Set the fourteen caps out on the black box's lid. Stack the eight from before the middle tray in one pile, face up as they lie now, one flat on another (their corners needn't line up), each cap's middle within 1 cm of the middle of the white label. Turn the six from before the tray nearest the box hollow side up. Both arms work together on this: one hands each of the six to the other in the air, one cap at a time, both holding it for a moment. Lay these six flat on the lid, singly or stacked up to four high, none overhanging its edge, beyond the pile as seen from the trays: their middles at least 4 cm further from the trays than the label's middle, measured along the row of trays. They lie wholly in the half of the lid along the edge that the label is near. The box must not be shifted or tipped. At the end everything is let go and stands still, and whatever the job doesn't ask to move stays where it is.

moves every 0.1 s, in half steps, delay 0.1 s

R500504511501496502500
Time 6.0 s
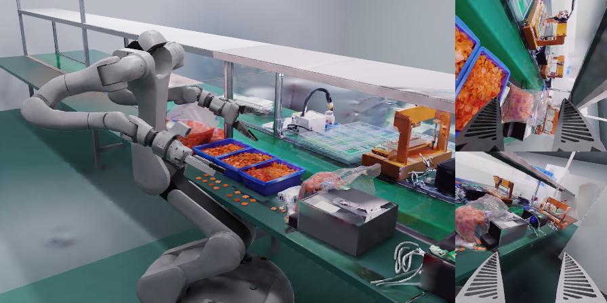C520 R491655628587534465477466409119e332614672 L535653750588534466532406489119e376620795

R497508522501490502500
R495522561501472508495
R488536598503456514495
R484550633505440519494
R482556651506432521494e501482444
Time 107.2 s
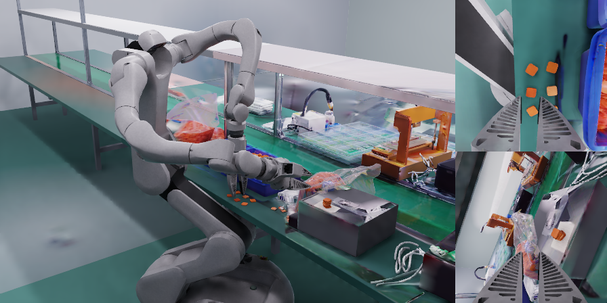C520 R566665635571541556494584446031e435628615 L508712702503600497584499555034e511549743

L493522509
L493514505
L494512502
L496510501
L496508501
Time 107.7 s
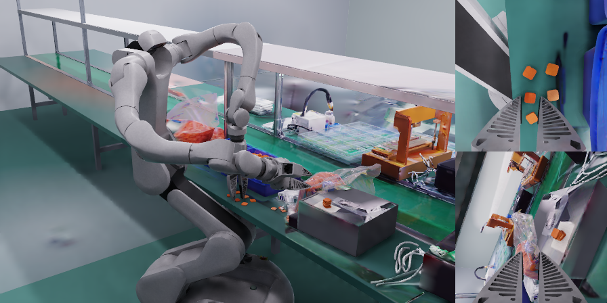C520 R566665635571541556494584446031e435628615 L508715703502600497584499554034e512552741

L496506501
L496506501
L496506501
L496504501
L498504501
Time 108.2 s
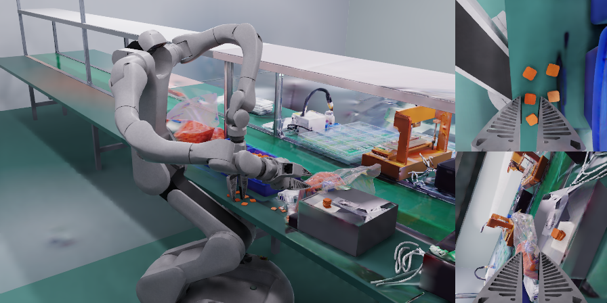C520 R566665635571541556494584446031e435628615 L508716703502600497584500554034e512553741

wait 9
L498500501
L498498501
hold
L500500500
L500500500500500500495
L500500500500500500495
L500500500500500500494
L500500500500500500494
L500500500500500500495
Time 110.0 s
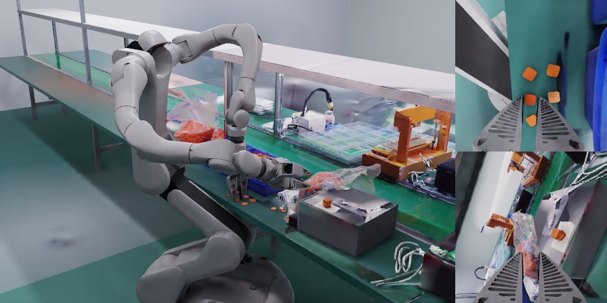C520 R566665635571541556494584446031e435628615 L508716703502600497584500554026e512553741

L500500500500500500494
L500500500500500500494
L500500500500500500494
L500500500500500500494
L500500500500500500495
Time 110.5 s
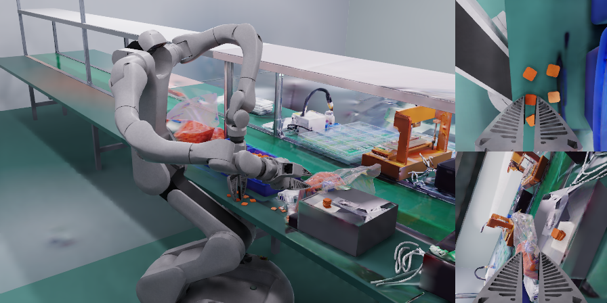C520 R566665635571541556494584446031e435628615 L508716703502600497584500554020e512553741

L500500500500500500495
L500500500500500500507
hold
hold
hold
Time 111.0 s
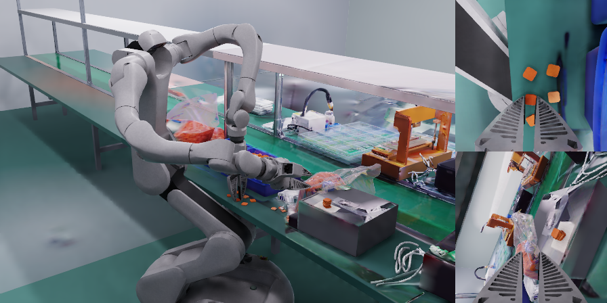C520 R566665635571541556494584446031e435628615 L508716703502600497584500554020e512553741

L498496501500500500508
L497492499
L499476496
L497462492
L501446491503492501500
Re490492489 L506436487503486501500
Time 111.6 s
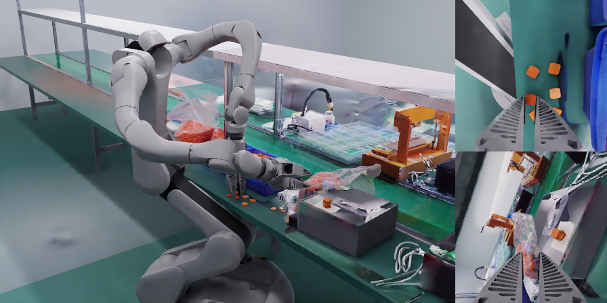C520 R566665635571541556494584446031e435628615 L506711702502600497584500555020e511550742

Re490492489 L516434479506464504500
R504492492 L519434476510444509500
R496496506506502498500 L521438471510428511500
R488504513511502500500 L521440471512420510500
R466514525532508501500 L525442468512416510500
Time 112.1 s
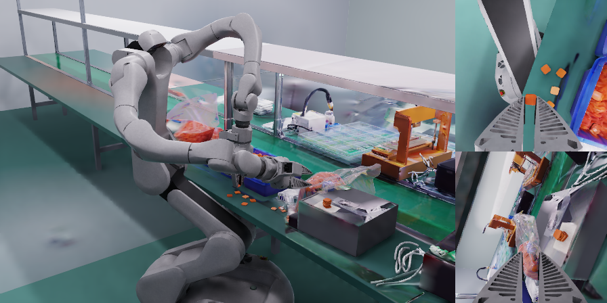C520 R566663636572539557495585448031e432629615 L508696696493600504551500586020e509543744

R451514535552512498500 L526442467513416512500e511502517
R427534550570516500500 L527442469513416512500e512502521
R415536560583518500500 L522446473511414513500
R408546569588518502500 L522446473511414513500
R409542571588518502500 L527444473513414512500
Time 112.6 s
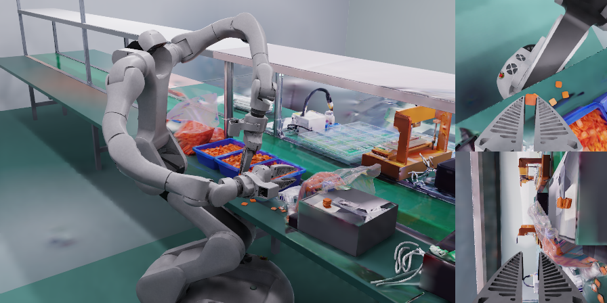C520 R553662646580502559496600502031e415642624 L512681688478597503479492597020e510542747

R411536572590520502500 L528442473514414514500
R414532574590520502500 L528442473514414514500
R415530577589518500500 L529442475513416512500
R413528584591518499500 L527444475513416512500
R424518578585518499500 L526450478510424511500
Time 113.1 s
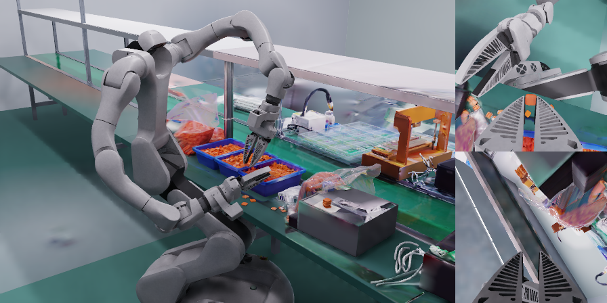C520 R532666661588463531505570571031e395655649 L517667681466594493420475554020e510540748

R431510574578516499500 L524456483510434509500
R456496554558510500500 L517470489506458506500
R477488542537506502500 L511482494503476503500e507504508
R492488526517502500500 L502490495501490502500e507506508
R499498520507500502500
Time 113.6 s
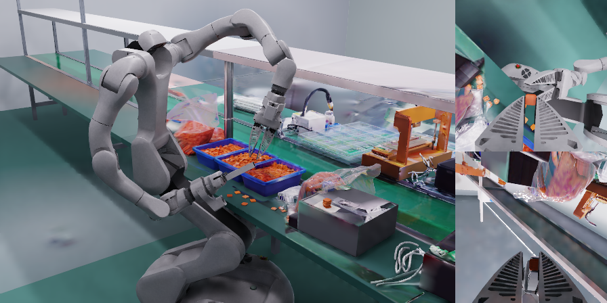C520 R520664673588453500515528595031e385657672 L521660677466593484407468517020e509539749

R502502510
R502506510
R502508510
R501508508
R501508508
R502508510
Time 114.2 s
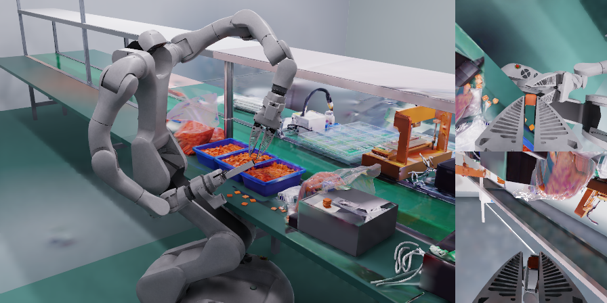C520 R520664674588453499516526595031e385657673 L521659677465592484407468516020e510539750

R500506506
R501504504
hold
hold
hold
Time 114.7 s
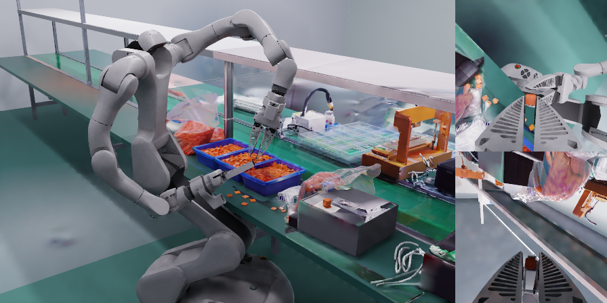C520 R520665675589454499515526595031e384657673 L520659677465592484407468516020e510539750

hold
R501492502500496500500
R502484506503492501500
R503480509501494502500
R502484510
R500488506
R501492504
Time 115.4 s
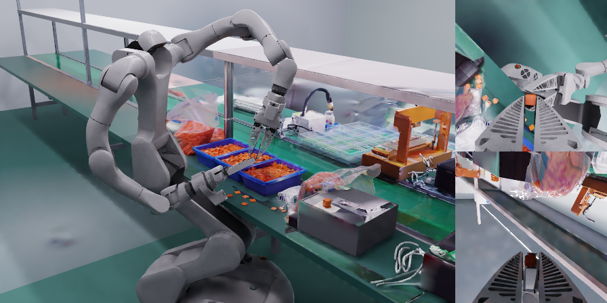C520 R522660676589454501512526596031e382656671 L520659677465592484407468516020e510539750

R501498502500500500495
R498500501500500500495
R498500501500500500494
R498498501500500500494
R498498501500500500495
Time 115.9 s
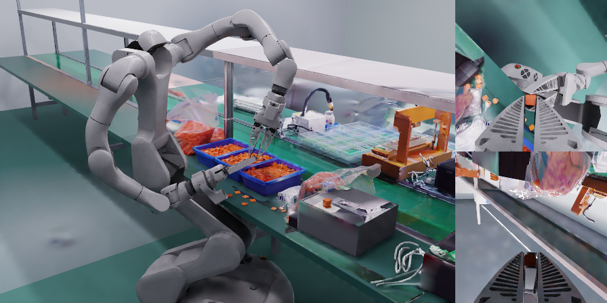C520 R522660676589455501512526596024e381656671 L520659677465592484407468516020e510539750

R498500501500500500494
R499500503500500500494
R499500503500500500495
R499500503500500500495
R498500501500500500507
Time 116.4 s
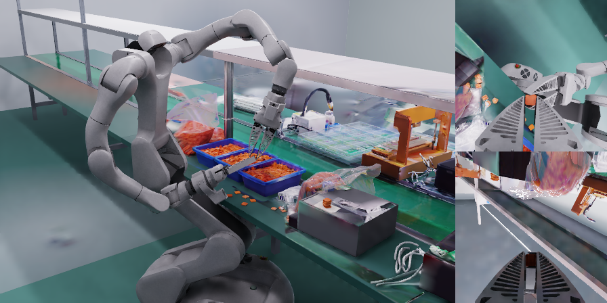C520 R522660676589455501512525596021e381656672 L520659678465592484407467516020e510539750

hold
R501500502500498500508 L501500497500500500514
L501500497500500500513
L500500500500500500508
hold
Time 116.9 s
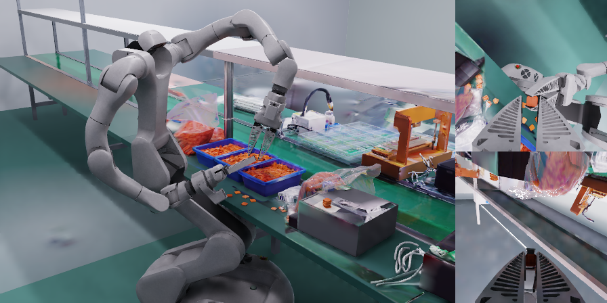C520 R522660677589455502511526596021e381656671 L521659677465592484407468515032e510539749

hold
hold
hold
hold
R498504501
R497508499
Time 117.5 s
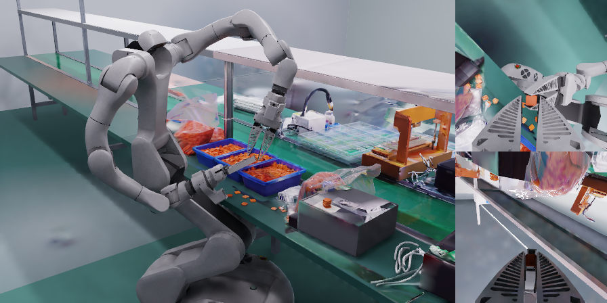C520 R522660676589455502511525596021e381656671 L521659677465592484407467515032e510539749

R497518492496500499500
R496528489489498500500
R520526472466494500500 L498508505499504498495
R542520453447490500500 L496518512501508496495
R569506437426486501500 L496550536502520487504
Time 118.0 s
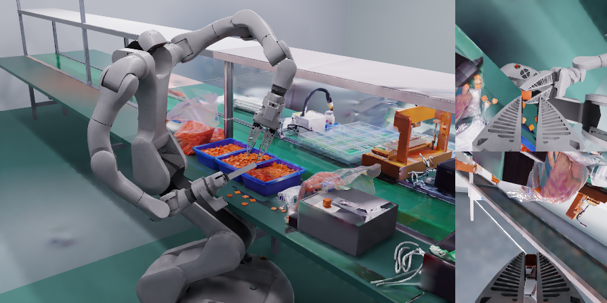C520 R525666672589456514507544590021e388656661 L520661678466593485407468518027e510539751

R586500431411482502500 L494576555503532480506
R594492424404480500500 L484602574504544475500
R594490424404480500500 L481616583504552471500
R597486422404482500500 L477624589504554469500
R599482422404482500500 L474624588504554469500e523536511
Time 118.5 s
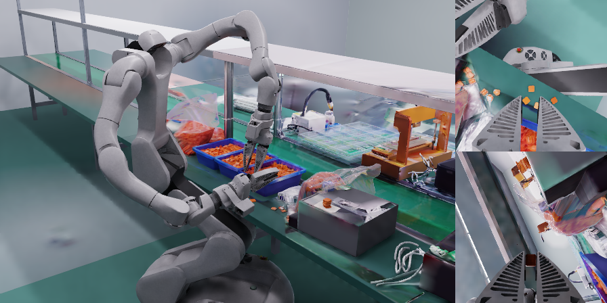C520 R543667659584484552493592539021e404650636 L519684695484599497413487548032e512541754

R599478422406482498500 L475616577504546475500e524550502
R599476426406482498500e621424435 L478610574506536481500
R603476425408482499500 L490586548505520490500
R603476427408482499500 L492564526502510495500
R610480416408486497500 L501538508
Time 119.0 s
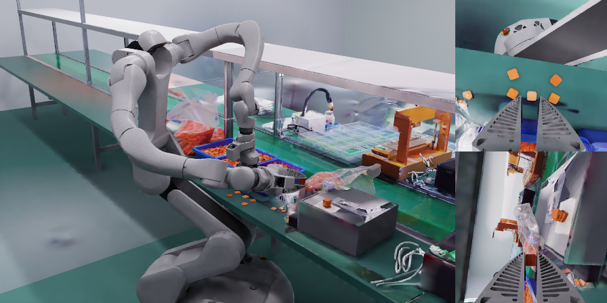C520 R565670642573536559490590457021e431633619 L516710711501600502431499573032e516551753

R617482411409490497500 L499520504
R621492410409492497500 L504508501
R624494408409492497500 L504504501
R616498420420492495500 L504502499
R606500434428492494500 L504502499
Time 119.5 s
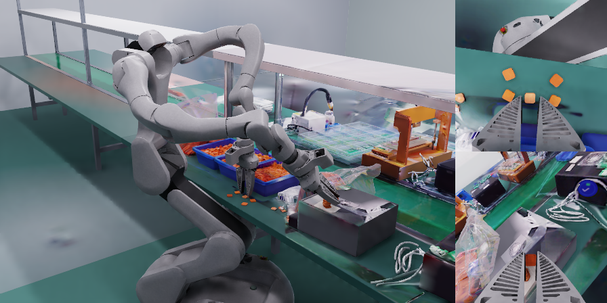C520 R593677616567573514496523403021e457615621 L515713712502600502432500573032e517554752

R574508463454494495500 L504502499
R548508485475496496500 L504502499
R523510494489498498500 L504502499
R512506504
R506500504
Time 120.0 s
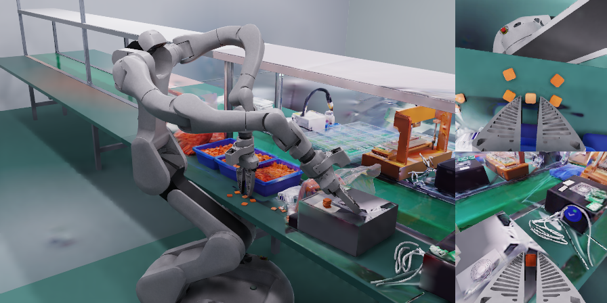C520 R603680610568573499499500400021e466611629 L516713712502600502432500573032e517554752

hold
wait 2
R502506499 L501504502
R503512501 L501508502
R499516503 L500510500
R499516503 L499510498
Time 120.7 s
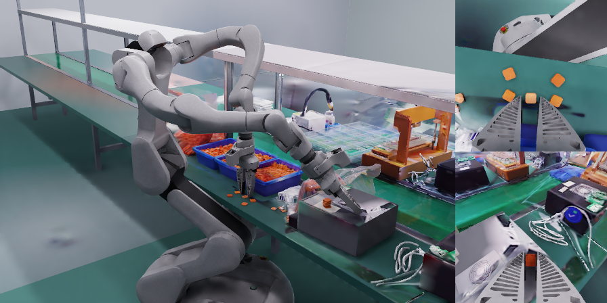C520 R604681610568573499499499400021e467612629 L516714712503600502432500573032e517555751

R499514503 L497506499
R499510503 L498504501
R499508503
R500506500 L498504501
R501506502500500500514 L499502498501500502495
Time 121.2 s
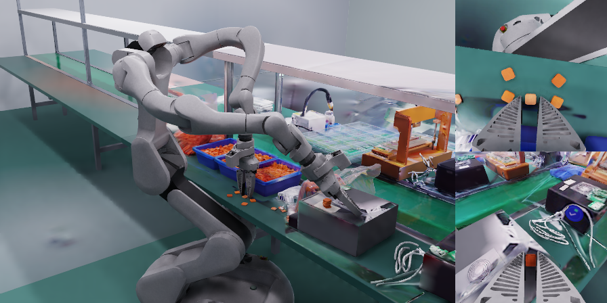C520 R603683610568573499499499400021e467612630 L516716712503600502432500573032e518556751

R501502502500500500512 L499500498501500502495
R501502502500500500507 L499500498500500500494
L494500500499500503494
L494500500499500503495
L497500499500500500494
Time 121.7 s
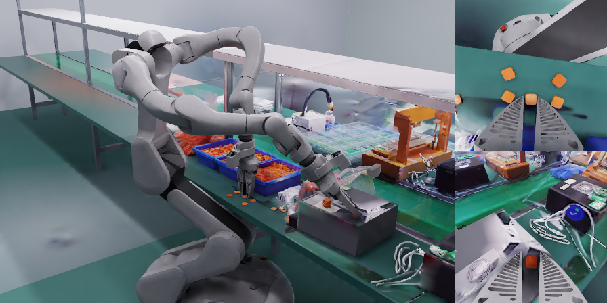C520 R603683610568573499499499400031e467613630 L516716712502600502432500573022e518556751

L497500499500500500494
L497500499500500500494
L500500500500500500495
L500500500500500500495
R500496500 L499496498500500500508
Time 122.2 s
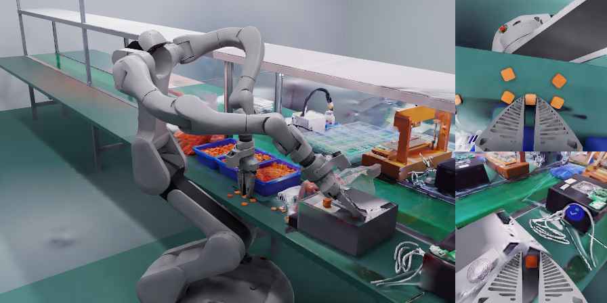C520 R603683610568573499499499400031e467613630 L516716712502600502432500573020e518556751

R500492500 L499492498
R494478502504500501500 L497476497
R487466505509502501500 L498462494
R462454524532502499500 L503446486500498500500
R436452542551504499500 L506436476501494502500
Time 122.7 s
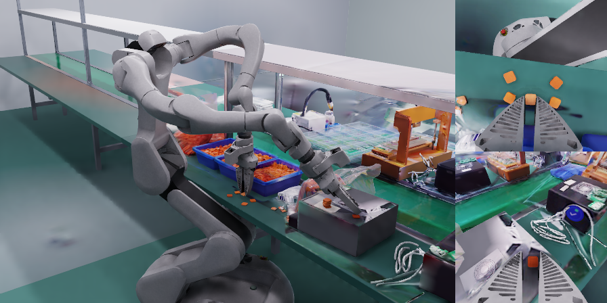C520 R602678612569573503499506400031e464613627 L514711711501600502432499574020e517553752

R398466552568506501500 L511426464498486507500
R376476564581506501500 L518422455498480511500
R366490563586506503500 L520420448497474514500
R365496568586504503500 L518420443495472517500
R374504569588508502500 L519420446496470518500
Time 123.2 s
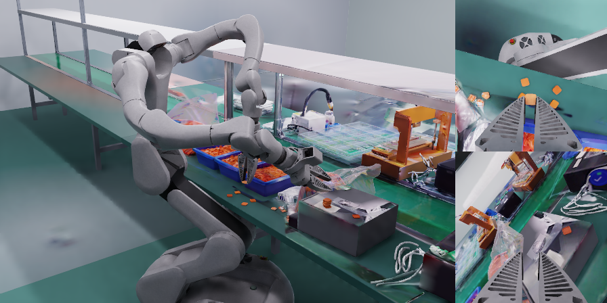C520 R576663631572549548496573431031e441624617 L515691699489599500421492560020e514544754

R382514568590512502500e387586522 L519420446496468518500e500492513
R392530567590516502500e384594544 L519422446496468518500e502496510
R396540578592516501500 L517428453497468520500
R404538575591518499500 L515428452497468520500
R407532572591518499500 L514426450496470518500
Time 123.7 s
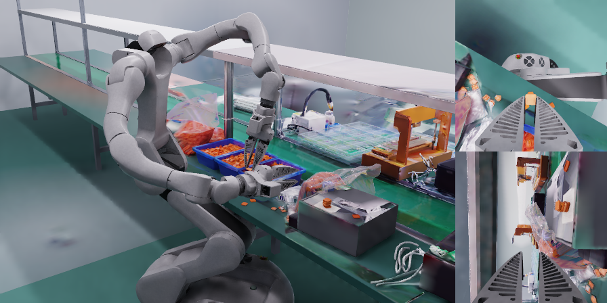C520 R554664645580506560494600497031e417641624 L518673687475596492411480540020e513542756

R409526573591520499500 L512436457497474516500
R413520570593520498500 L512444462498476513500
R413516572593520498500 L506462476499484509500
R413514578594520496500 L502480489500492506500
R418506574588520496500 L499492496
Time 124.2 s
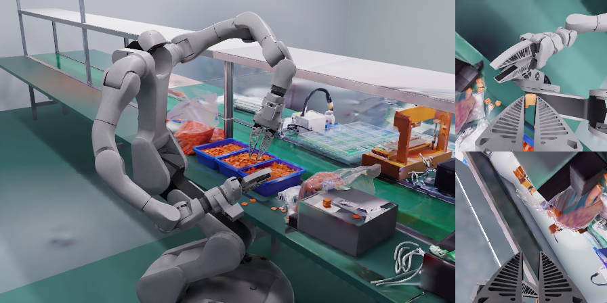C520 R533668662588465532503572569031e396656650 L521660678466593484407470524020e512541753

R429500568584518497500 L499496498
R454486549561512497500
R474478533539508497500
R490476512518506498500
R498484505508502499500
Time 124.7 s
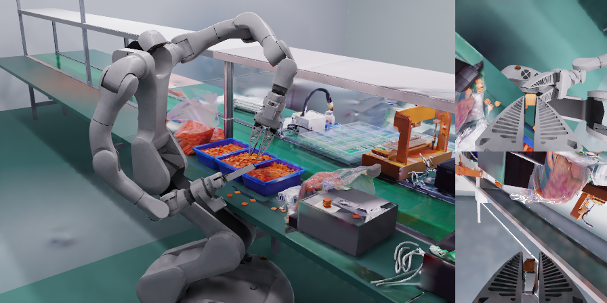C520 R520665675589454500514528595031e386658674 L521659677465592484408469523020e512541752

R501492497
R501496497
hold
hold
R502490499500502500500
R502480499500504500500
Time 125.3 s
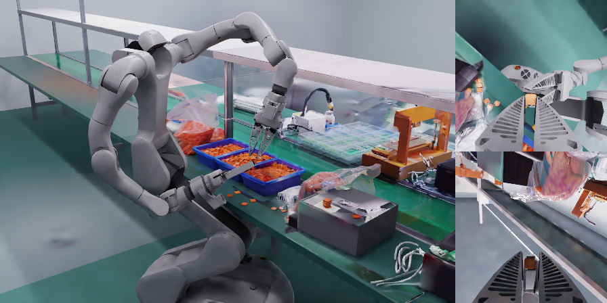C520 R521664675589454500514527595031e384657675 L521659677465592484408469523020e512541752

R503478501
R506480498
R505484496
R504488494
R502494493500502500495
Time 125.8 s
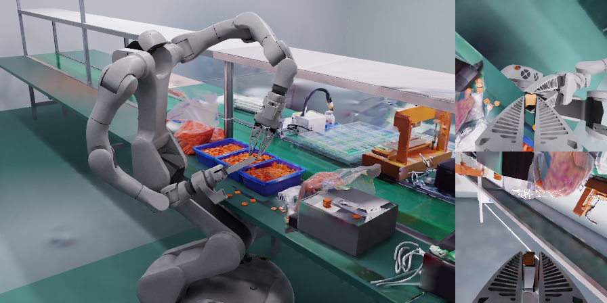C520 R521660677589454499515527595031e382656677 L521659677465592484408469523020e512541752

R502496493500502500495
R502498493500502500494
R501498496502500499494
R501498496502500499494
R501498497500500500494
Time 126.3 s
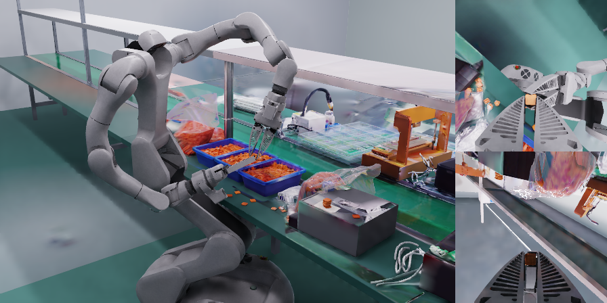C520 R522660676589454498516527595022e381656677 L521659677465592484408469522020e512541752

R500498500500500500494
R500498500500500500495
R500498500500500500495
R500498500499500498507
L497500499500500500514
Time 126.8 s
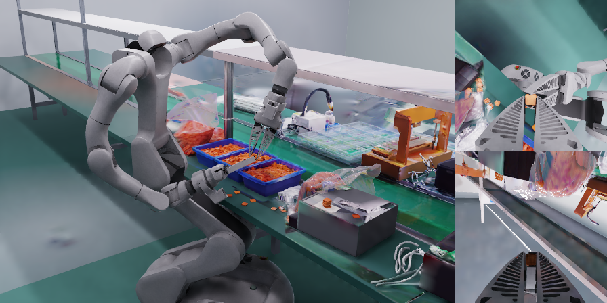C520 R522660676589454498516527595021e381656677 L521659677465592484408469522020e512541752

L499500498500500500513
R500498500500500500508 L499500498500500500509
hold
hold
R501504497
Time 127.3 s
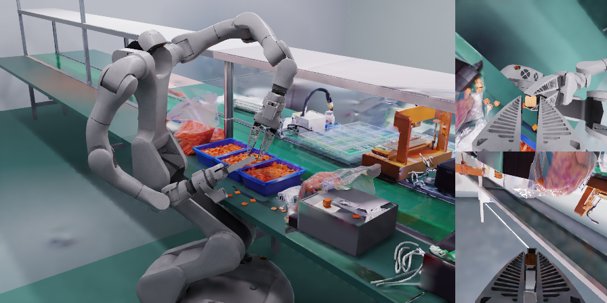C520 R522659676589454499516527595021e382656677 L520659677465592484408469523032e512541752

R499504498
hold
R499504496
R497508497
R497520491496500499500
R498526488491498499500
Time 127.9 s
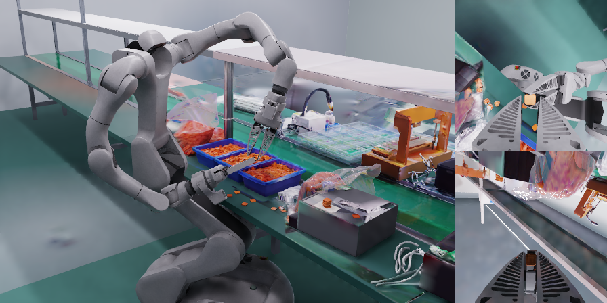C520 R521662675589455499516528595021e383656674 L521659677465592484408469523032e512541752

R521522471468492501500
R541516460448486502500
R567504444427482503500 L498512505501502497495
R584498438414480503500 L497524510502504493495
R592490431407478502500 L488570526507508485504
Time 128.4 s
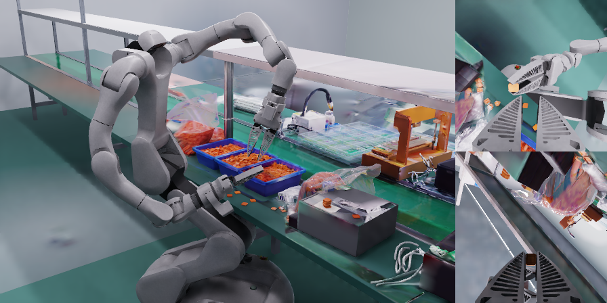C520 R530667667589462525506563577021e391657658 L520661677466593485407470523029e512542752

R594488432406478504500 L481606541511514477506
R597484427406478504500 L469640556514518469500
R596482429407478502500 L465656562516520467500e522564486
R596478431407478502500 L465654562515520471500e523582475
R596476436407478502500 L467648556514520474500
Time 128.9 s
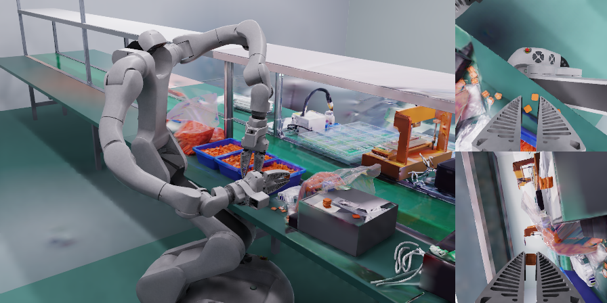C520 R555668650580508560492600498021e416643627 L516694689492600498406493535032e515551749

R598476431407478502500 L478616540511512483500
R603474427407480502500 L482586526506508494500
R611476418408486499500 L496550512
R614482414410488498500 L499528503
R616494414410490498500 L503510497
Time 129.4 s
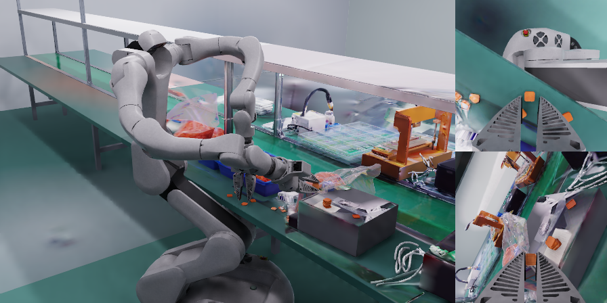C520 R576671633570554547493571430021e442625617 L513713696500600504408499540032e517564744

R621492412409492497500 L505504496
R613498423418492496500 L505502496
R602502436427492497500 L503502497
R569508460453496498500 L503502497
R545510484476498498500 L503502497
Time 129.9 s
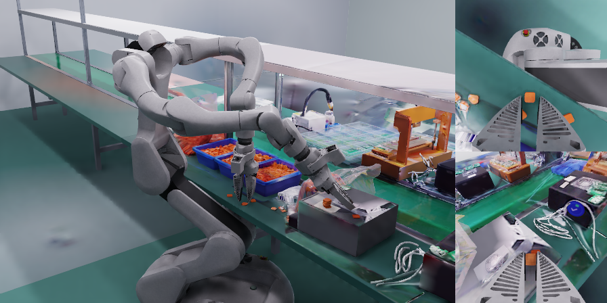C520 R599677611568573504498507400021e463612625 L513713696500600503408499540032e517565744

R518516491489498500500
R507508502
hold
hold
hold
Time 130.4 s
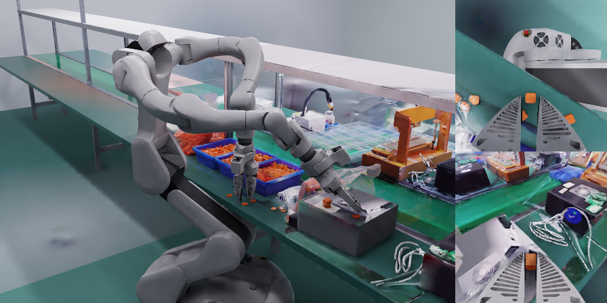C520 R603679610568573499499500400021e467611629 L514714695501600503409499541032e517565744

hold
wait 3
R501504502 L500504500
R503510501 L500508500
R500512500 L500510500
R498514501 L499508498
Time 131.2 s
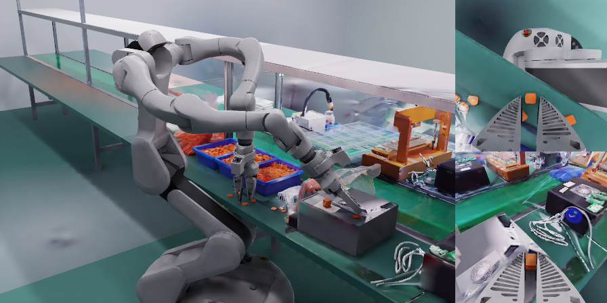C520 R604680610568573499499499400021e467612629 L514715695501600503409499541032e517565744

R498512501 L499506498
R498510501 L499504498
R498508501 L502504499
R498506501
R498506501498500501514 L500502500500500500495
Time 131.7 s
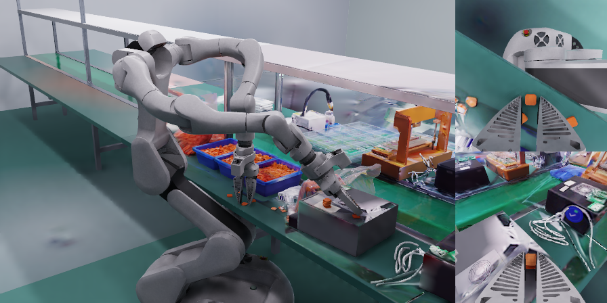C520 R604681610568573499499499400021e467612630 L514716695501600503409500541032e517566744

R498506501498500501512 L497500499500500500495
R498506501500500500507 L499500498500500500494
L498500501500500500494
L498500501500500500495
L498500501500500500494
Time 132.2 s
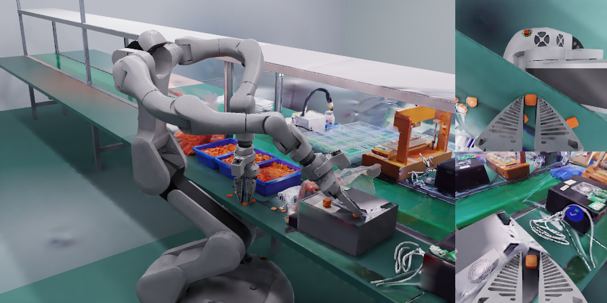C520 R603682610568573499499499400031e466613630 L514716695501600503409500541021e517567744

L498500501500500500494
L498500501500500500494
L500500500500500500494
L500500500500500500495
R500494500 L497496499500500500508
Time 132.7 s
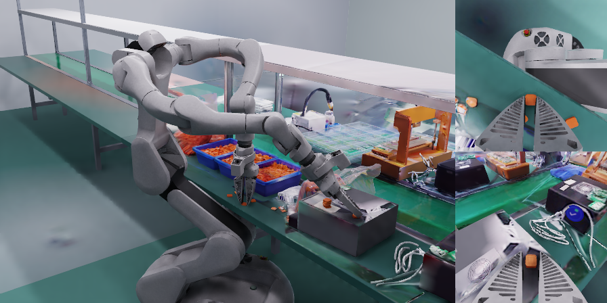C520 R603682610568573499499499400031e466613629 L514716695501600503409500541020e517566744

R500492500 L497492499
R495478504504502501500 L497474497
R489466506509502501500 L498458494
R460458525530502500500 L503440490501498502500
R436452540549504499500 L506426487499496504500
